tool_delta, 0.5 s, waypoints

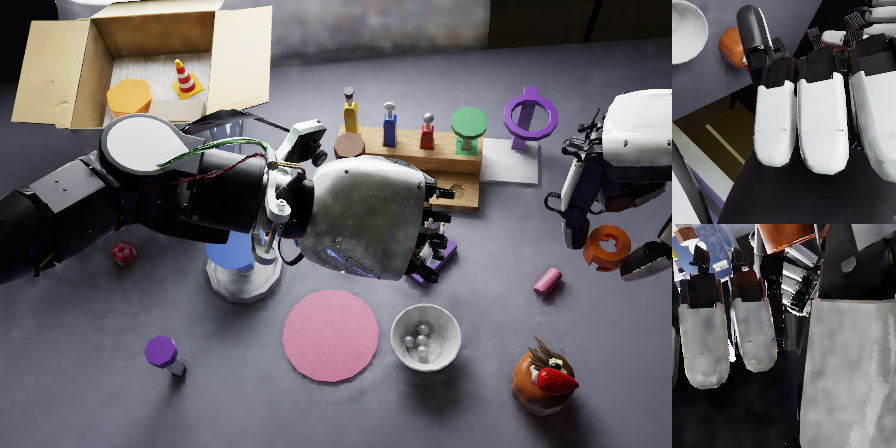R 188 568 268, -53 48 -70, 79 -1 -61, 32, tips 40 99 68, 43 42 73, 22 73 5, 37 71 -9, 48 71 -25. L -1 587 308, 7 99 -10, 96 -9 -25, 49, tips 44 -108 72, 43 -34 75, 22 -72 11, 34 -72 -3, 47 -70 -18. Camera 712, -7 88 47, 100 8 0

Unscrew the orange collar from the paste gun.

R500500500500500500491t500500500l500500500 L511537488491465469477t501511498i501492498r500500500
